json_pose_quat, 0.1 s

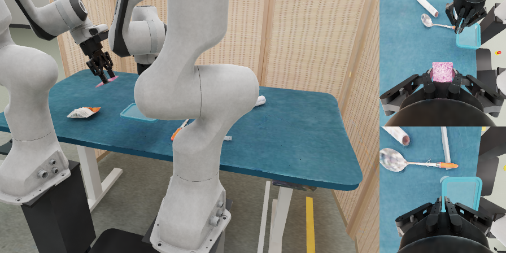R 346 49 116, 0 2 -100, -100 -4 0, 7. L 390 247 171, 3 -41 -91, -99 -13 2, 53. Camera -536 -428 576, 82 30 -50, 34 -94 0
{"right": {"position": [0.346, 0.049, 0.116], "rotation": [0.005, -0.720, 0.694, 0.006], "gripper": 0.007}, "left": {"position": [0.390, 0.247, 0.171], "rotation": [0.147, 0.737, -0.642, 0.151], "gripper": 0.053}}

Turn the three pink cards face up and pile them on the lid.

{"right": {"position": [0.332, 0.099, 0.111], "rotation": [-0.002, -0.720, 0.694, 0.003], "gripper": 0.000}, "left": {"position": [0.407, 0.280, 0.209], "rotation": [0.202, 0.717, -0.633, 0.212]}}
